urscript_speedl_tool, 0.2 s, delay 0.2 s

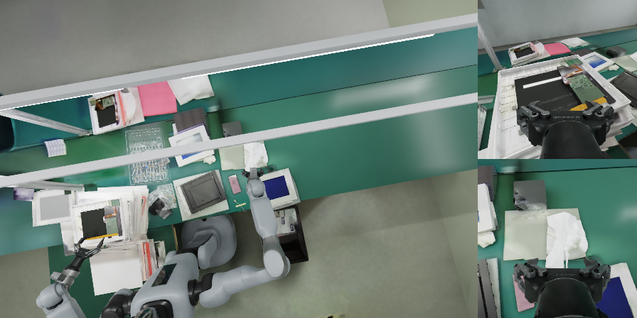R 84 1227 40, 3 92 38, 100 -5 5, 101. L -866 1101 -361, 17 60 79, 98 0 -21, 102. Camera 1454, -1 100 9, 100 1 0

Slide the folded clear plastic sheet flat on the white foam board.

speedl(in_tool([0.001, 0.002, -0.002, 0.00, 0.00, 0.00]), a=5) # right
rq_move(1) # right
speedl(in_tool([0.000, 0.000, 0.000, 0.00, 0.00, 0.00]), a=5) # left
rq_move(0) # left
